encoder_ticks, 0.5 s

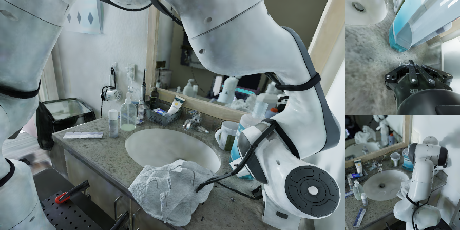R joints -47 30 -4 -115 95 141 -5, 506 -453 18, 78 3 -62, 51 -62 60, 0. Camera -35 -369 403, 80 45 -39, 53 -84 11
1516,2391,2006,736,3126,3647,1990,0

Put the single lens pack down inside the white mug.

1514,2347,1992,670,3095,3651,1983,0
